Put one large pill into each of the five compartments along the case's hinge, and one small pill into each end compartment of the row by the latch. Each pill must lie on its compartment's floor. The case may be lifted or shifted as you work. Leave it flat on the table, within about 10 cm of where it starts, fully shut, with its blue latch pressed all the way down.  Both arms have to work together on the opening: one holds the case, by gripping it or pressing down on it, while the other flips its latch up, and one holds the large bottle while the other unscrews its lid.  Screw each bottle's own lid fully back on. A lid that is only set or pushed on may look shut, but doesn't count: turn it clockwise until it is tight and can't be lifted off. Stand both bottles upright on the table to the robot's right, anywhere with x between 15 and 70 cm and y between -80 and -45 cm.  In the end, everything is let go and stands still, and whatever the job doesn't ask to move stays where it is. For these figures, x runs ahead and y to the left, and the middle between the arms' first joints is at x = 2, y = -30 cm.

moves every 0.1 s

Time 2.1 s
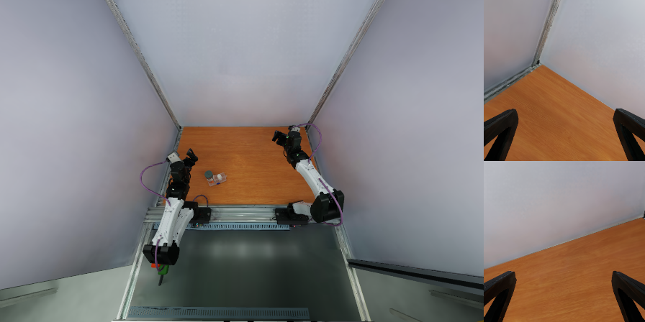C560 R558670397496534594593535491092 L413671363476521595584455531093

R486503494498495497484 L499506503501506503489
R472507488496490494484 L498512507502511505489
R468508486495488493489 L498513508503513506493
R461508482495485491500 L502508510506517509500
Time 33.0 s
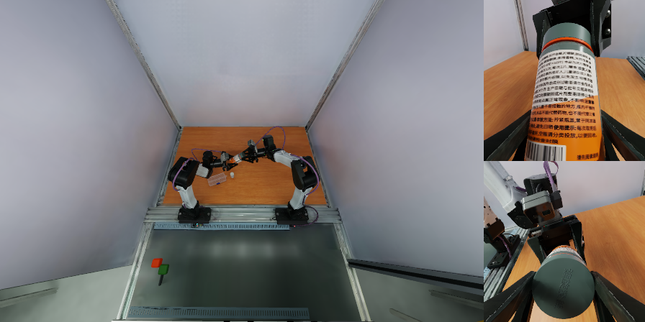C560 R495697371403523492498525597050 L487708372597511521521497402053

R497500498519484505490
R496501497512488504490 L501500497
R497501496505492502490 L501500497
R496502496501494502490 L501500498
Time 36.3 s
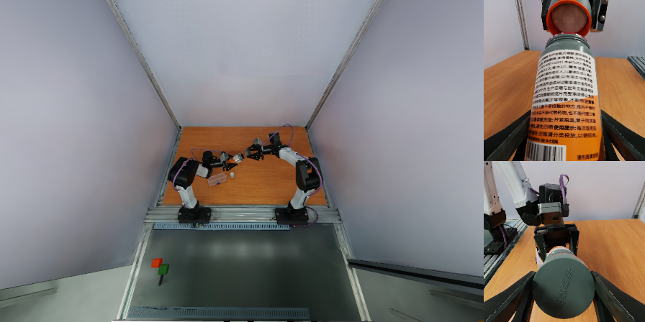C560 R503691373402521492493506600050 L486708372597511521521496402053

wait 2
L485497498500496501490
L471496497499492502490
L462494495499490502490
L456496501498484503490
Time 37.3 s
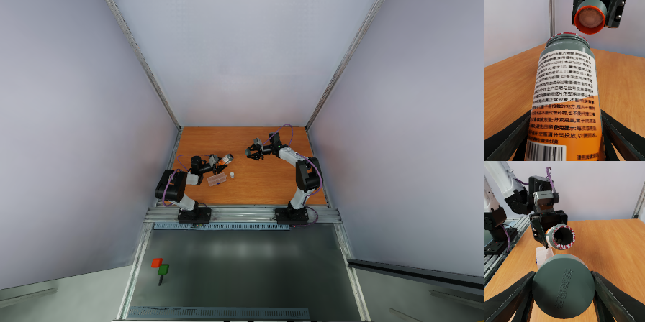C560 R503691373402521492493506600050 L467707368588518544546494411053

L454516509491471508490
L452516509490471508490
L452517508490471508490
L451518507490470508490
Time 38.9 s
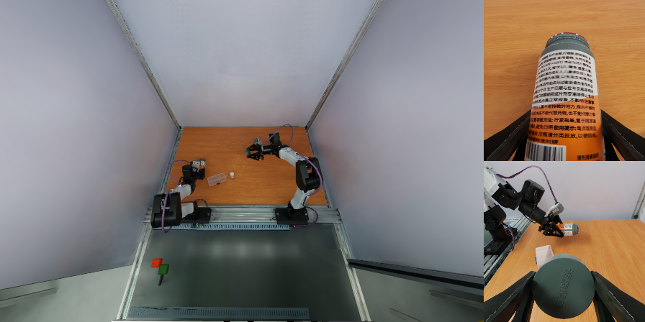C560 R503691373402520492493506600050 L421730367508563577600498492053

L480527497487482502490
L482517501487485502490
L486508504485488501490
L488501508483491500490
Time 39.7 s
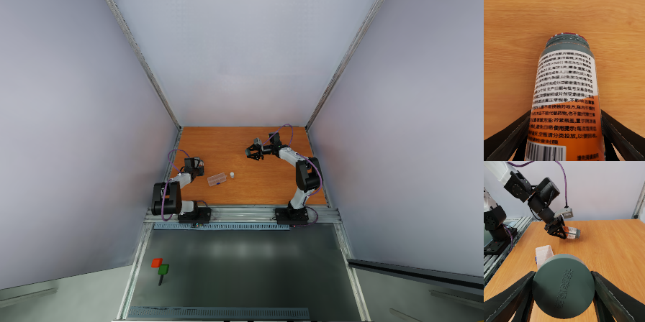C560 R503691373402520492493506600050 L418733369499583556600499504053

L495500496479496500490
L495498497480496500490
L495498497480496500490
L495497496480496500490
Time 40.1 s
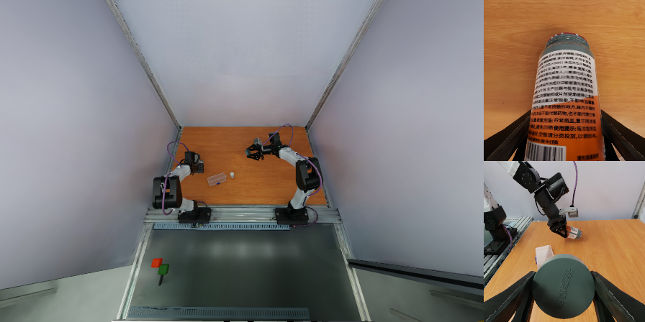C560 R503691373402520492493506600050 L418732369500591542600498504053

L496497496480497501490
L496497495480497501490
L496496495479497501490
L496496493478497501490
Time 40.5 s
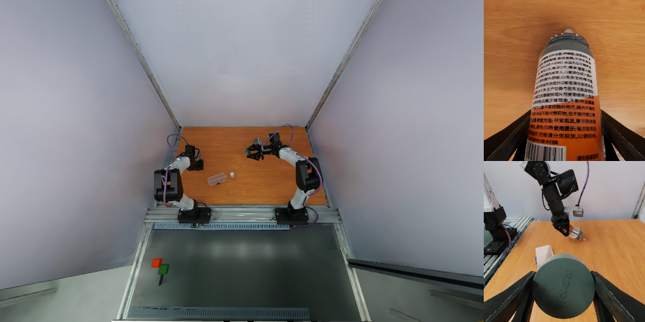C560 R503691373402520492493506600050 L418730370501596529600498504053

L496495492477497501490
L496495490476497501490
L496496488475497501490
L496495487474497501490
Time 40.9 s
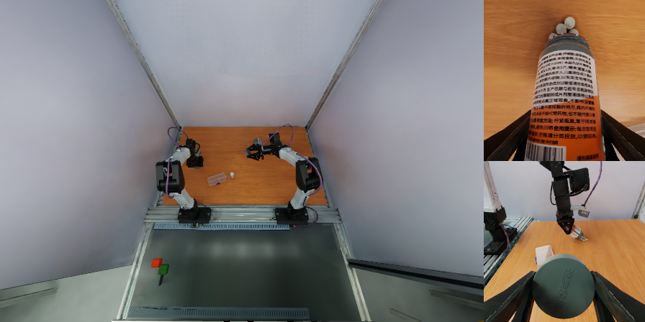C560 R503691373402520492493506600050 L417728372502600509600497505053

L496495486473498501490
L496494486472498501490
L496493485472498501490
L497492483471498501490
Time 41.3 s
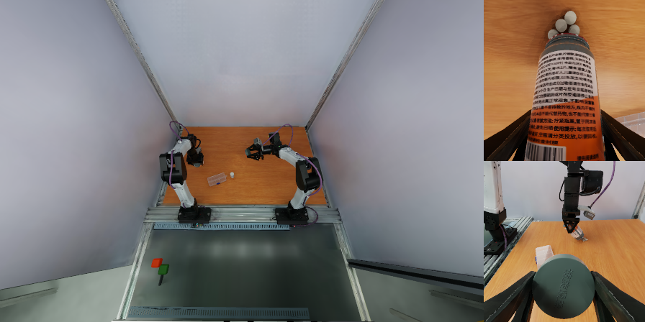C560 R503691373402520492493506600050 L417726374503600492600497505053

L497493481477498502490
L497495481482499502490
L497496481488499502490
L496496485490499503490
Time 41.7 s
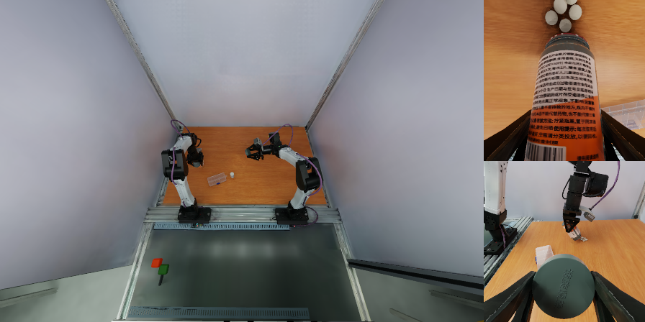C560 R503691373402520492493506600050 L418725371504597478600497506053

L497490485501499503490
L497483482510498504490
L497479480518498505490
L497475485524498505490
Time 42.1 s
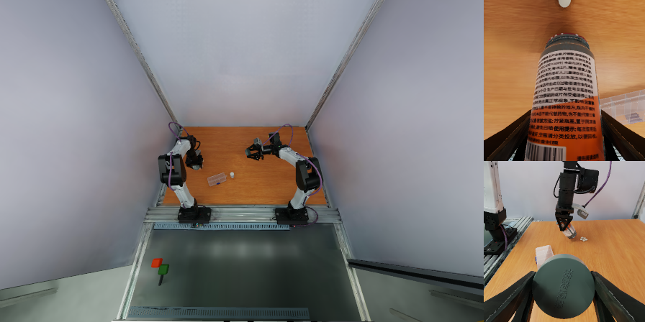C560 R503691373402520492493506600050 L418722365504599486600497506053

L496479496527498505490
L495487500527498505490
L495492502526497505490
L495493504527497504490
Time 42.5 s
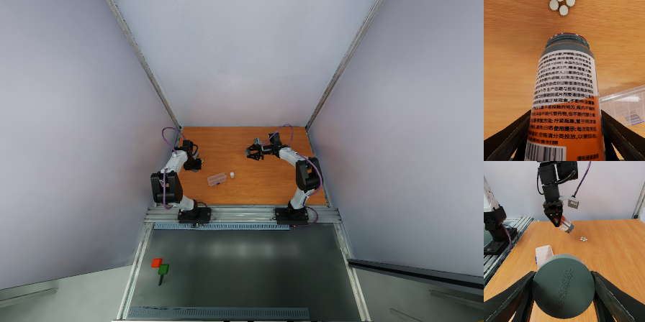C560 R503691373402520492493506600050 L418718361502600509600497505053

L495491507528497504490
L495490509529497504490
L495491511521497504490
L495493513514497503490
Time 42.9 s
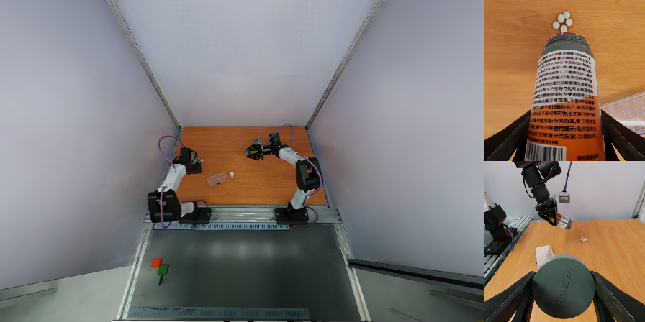C560 R503691373402520492493506600050 L418716360500593536600498504053

L494495514507497502490
L494499509503497502490
L495501505501497502490
L496502504500497502490
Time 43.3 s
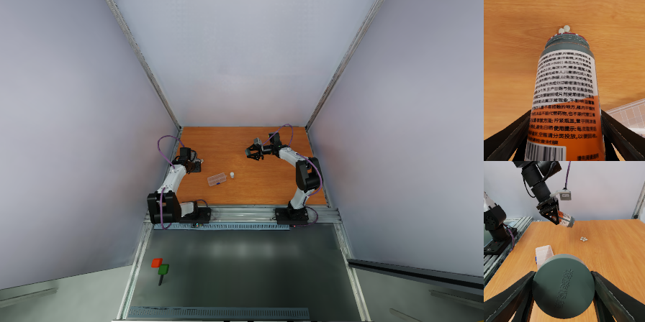C560 R503691373402520492493506600050 L418715362500592540600498504053

L496502503500497502490
L495502503500497502490
L495502503500497502490
L495502503500497502490
L495502503500497502490
L495502503500497502490
L496502503500497501490
L497502502
L498501501
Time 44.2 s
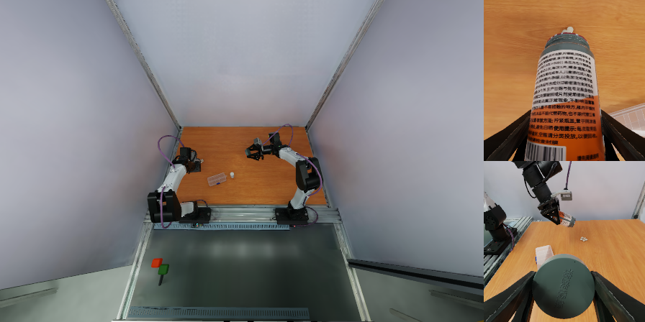C560 R503691373402520492493506600050 L417715362498592540600499506053

hold
hold
hold
L510499504504506498490
L521497509509512496490
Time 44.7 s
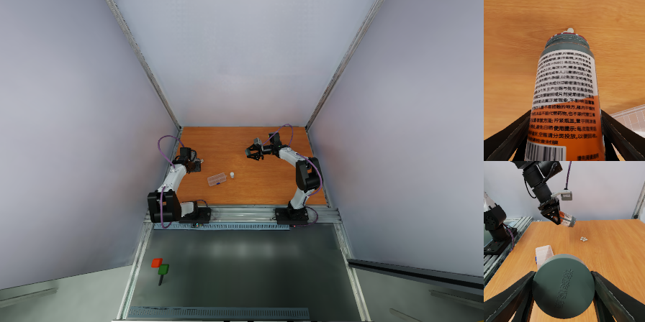C560 R503691373402520492493506600050 L418716363499591541600499506053

L530495513513518494490
L537491517517523493490
L539486521519525492490
L540485522520526492490
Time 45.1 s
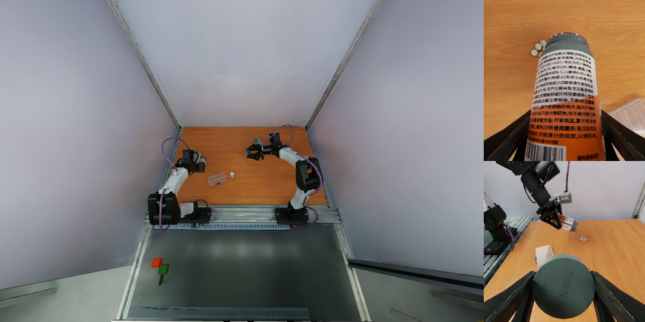C560 R503691373402520492493506600050 L426717366511586549599493489053

L541484522520527492490
L542484521521528492490
L543483521521528492490
L543484521521528491490
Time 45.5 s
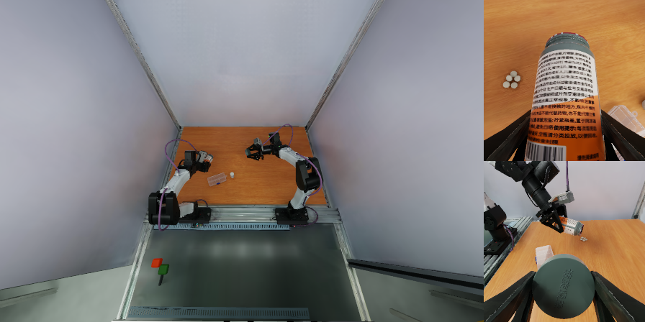C560 R503691373402520492493506600050 L436715371529576558594490466053

L543484520521528491490
L543485519521528491490
L544483518522529491490
L545482517522529491490
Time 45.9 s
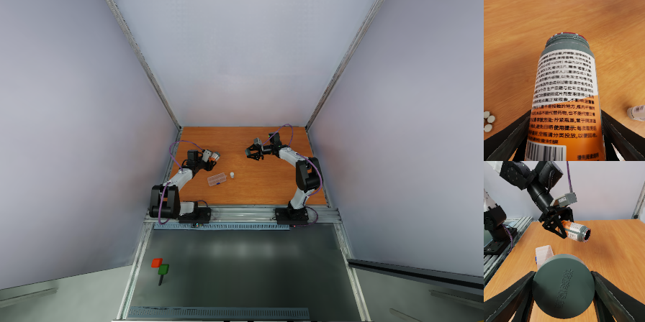C560 R503691373402520492493506600050 L446715376548565559583489445053

L545481514522529490490
L545481510522529489490
L544481504521528487490
L544481499521528486490
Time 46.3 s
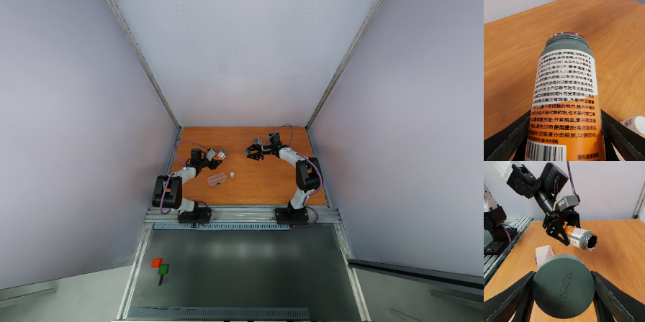C560 R503691373402520492493506600050 L456714379564553556570490429053

L544481493520528484490
L544480489519528483490
L543480485518528482490
L541480481517528481490
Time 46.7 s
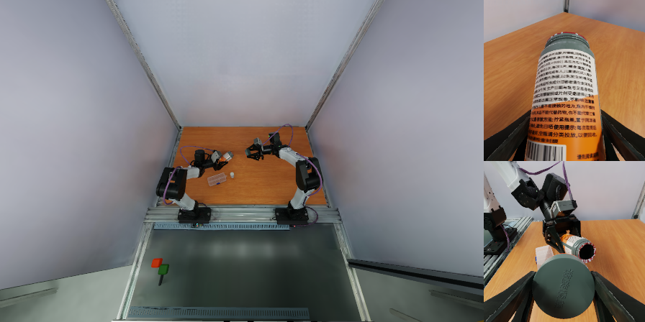C560 R503691373402520492493506600050 L469714377583535543549492413053

R498501500 L539480481515526481490
R496502499499499500490 L535480481513523483490
R495503499 L530479484511519485490
R496504500499498500490 L523479486510515488490
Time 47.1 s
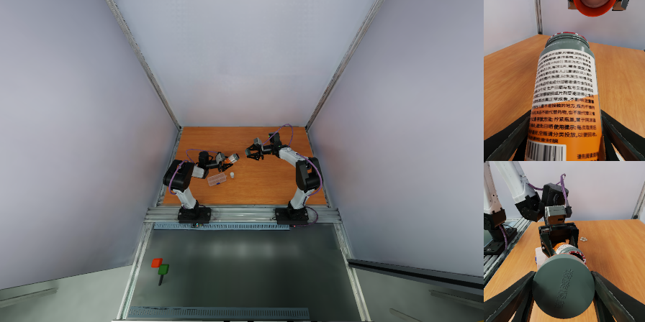C560 R503691373402520492493506600050 L478712373594519530531494405053

R495505500 L518482490508511492490
R494505499 L515485493506508494490
R493506499498497499490 L514488495504507496490
R492506499498497499490 L513491497503506497490
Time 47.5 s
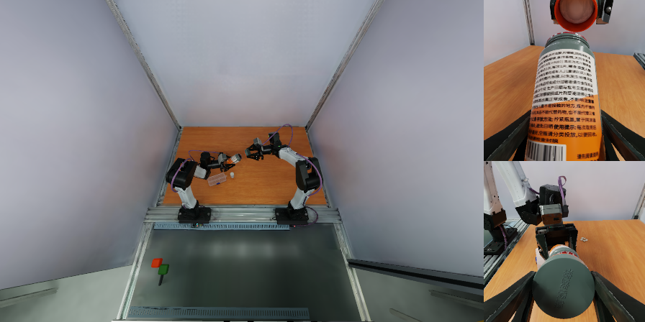C560 R502691373402520492493506600050 L482710371596514525526496403053

R492506500498497499490 L512492499502505497490
R492507501498497499490 L512491501503504497490
R493508502498498499490 L511490503503504497490
R494509502497498499490 L509490503503503498490
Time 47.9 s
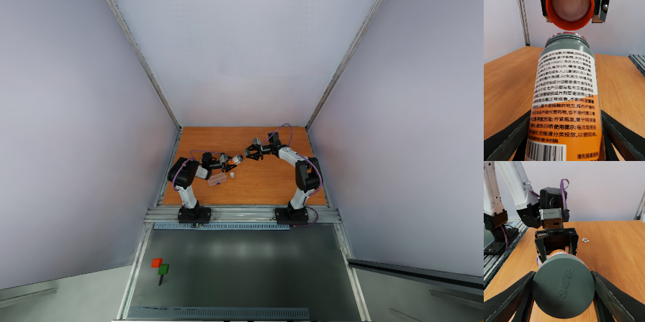C560 R502690372403521491492506599050 L485710370597513522523495403053

R494509502497498499490 L506490504504502498490
R494509502497498499490 L504491504503502499490
R494509502497498499490 L503491504503502499490
R495509502 L503492504503502499490
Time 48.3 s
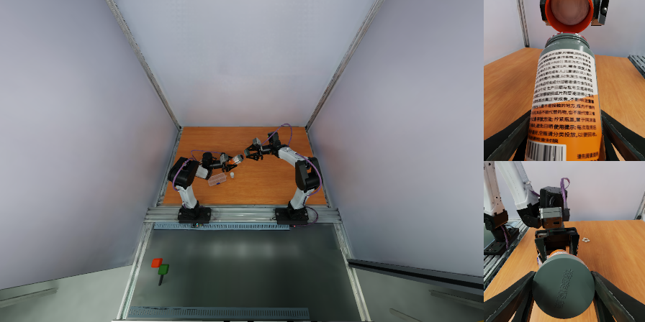C560 R502690372403521491492506599050 L486710370597512522523495403053

R495508502 L503492504503501499490
R496508502 L503493504503502499490
R497505501 L503493504503502499490
R497504501 L503493504503502499490
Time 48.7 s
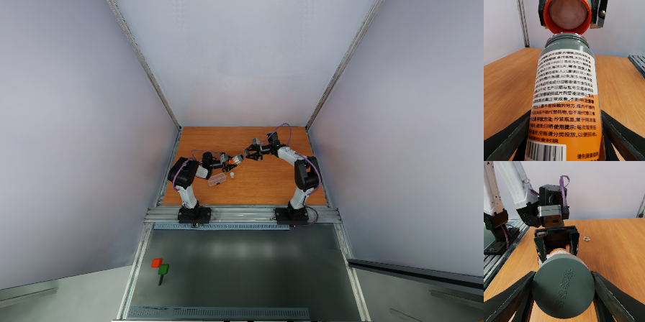C560 R501692373403521490491508599050 L486710371597512522523495403053

R497504501 L503493504503502499490
R497504501 L503493504503502499490
R497504501 L502494502
R497504501 L502496500
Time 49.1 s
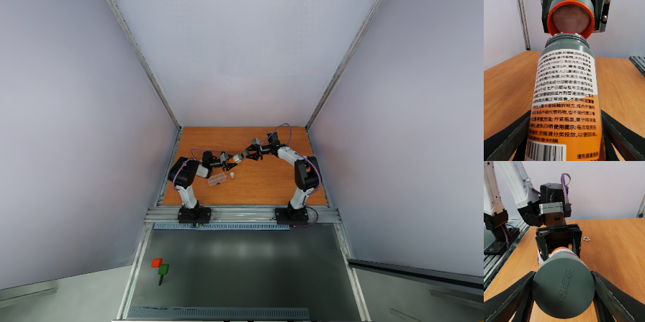C560 R501691373403521490491508599050 L486708372597511522522497403053

R497504501 L501499498
R497504500 L501499498
R498503500
hold
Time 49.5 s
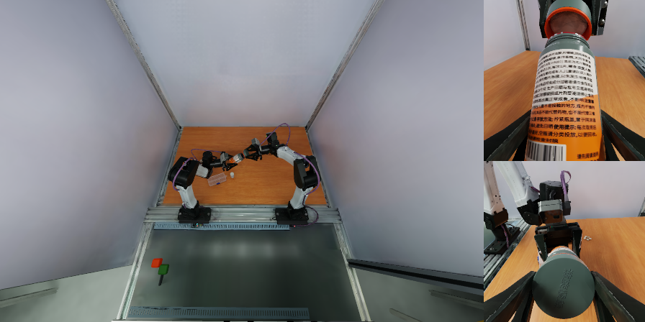C560 R500693373403521489490509599050 L486708372597511522522497402053

hold
hold
hold
hold
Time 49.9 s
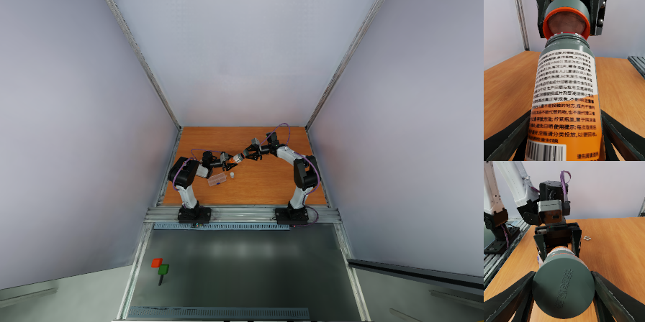C560 R500693373403521489490508599050 L486708372597511521521497402053

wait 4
R499502498
R498504497499499500490
R497505497
R498505497
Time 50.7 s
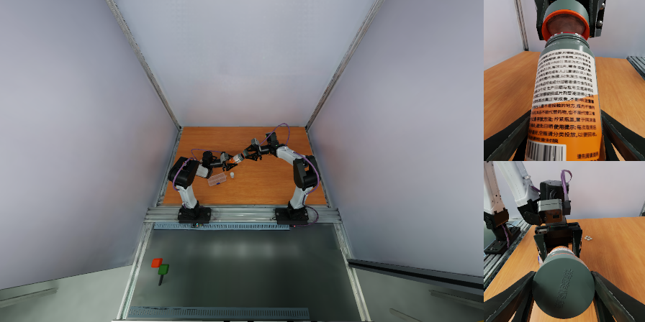C560 R500693373403521488490509599050 L486708371597511520521497402053

R499504498
R500503498
R500502498
R498504498499499500490
R495506497
R493508497498498500490
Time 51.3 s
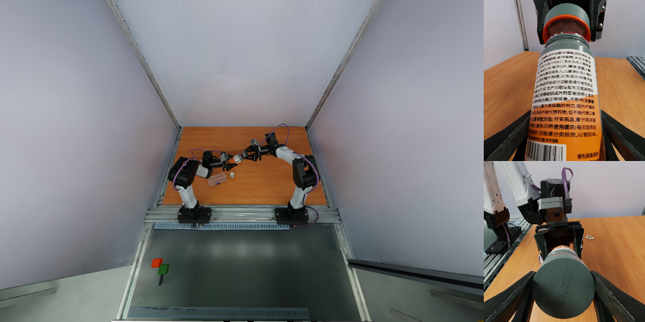C560 R499694372403522487489510599050 L486708371597511520521497402053

R492507497
R493506498499498500490
R493504499
R492505499499498500490
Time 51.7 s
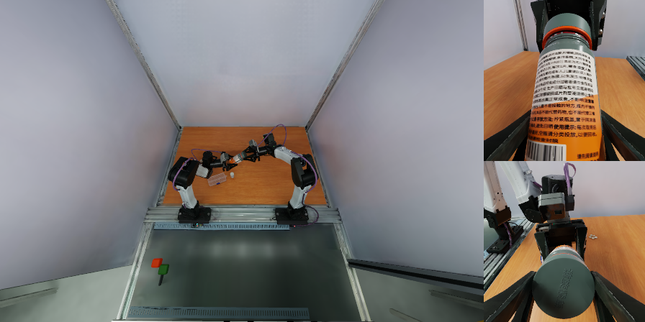C560 R497696371404522485487511598050 L487708371597511520520497402053

R491506498
R494505499
R497502500
R497501500
R497501500
R497501500
R497502500
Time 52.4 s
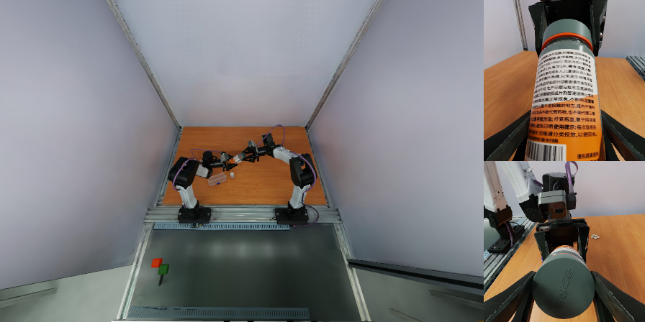C560 R496697371404522483486512598050 L487708371597511520520497402053

R497501500
R498501500
R498501499
R498501499
R498501499
R498501499
R498501499
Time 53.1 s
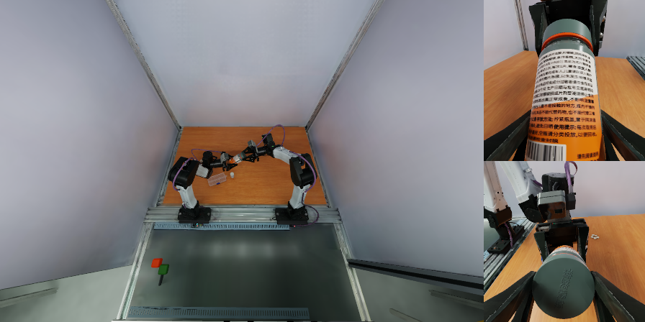C560 R496697371404521483486512598050 L487708371597511520521497402053

R498501499
R500500500
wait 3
R498502499
R495504499
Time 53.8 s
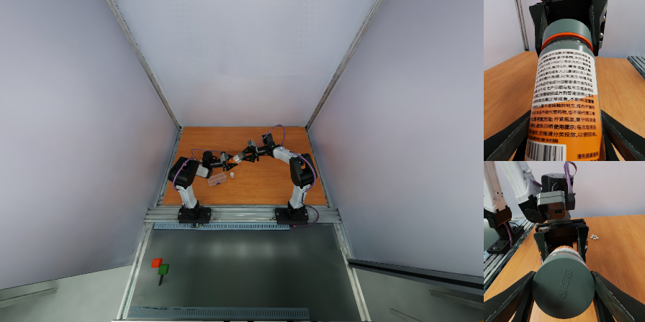C560 R495697371404521484486512598050 L486708372597511521521498402053

R495504499
R495504498
R496504498
R496504497
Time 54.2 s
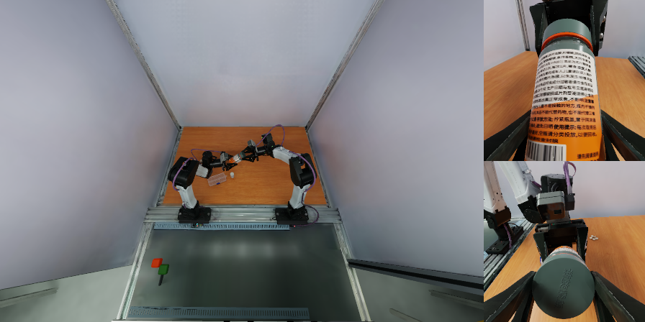C560 R495697372404521484486512598050 L486708372597511521522498402053

R496505497493505498490
R496505497486510497490
R496505497481514495490
R496501498478516494490 L501497499
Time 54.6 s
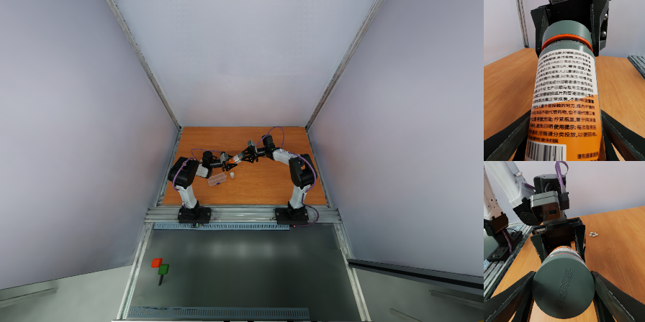C560 R494699372403521488493523597050 L486709372597512521522495402053

R497499498476518493490 L501495500
R498499499475518493490 L501495500
R498498499475519493490 L501495500
R498499499475519493490 L501496500
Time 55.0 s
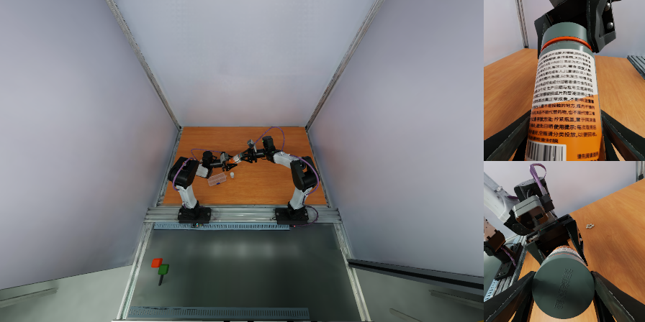C560 R494698372403525498509545589050 L486709372597512521521496402053

R499499499475520493490 L501496500
R499500499475520493490 L501496500
R499500499474520494490 L501497500
R499501499474520494490 L501497499
